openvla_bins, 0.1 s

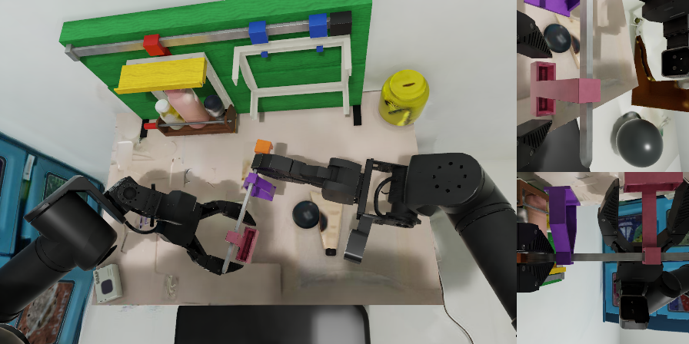R 4 -14 647, -93 -22 28, -20 -32 -93, 10. L -25 143 701, 80 38 46, -29 92 -26, 78. Camera 829, -21 -32 -93

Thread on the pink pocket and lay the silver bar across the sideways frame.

128 128 128 128 128 128 0 125 126 126 128 128 128 203
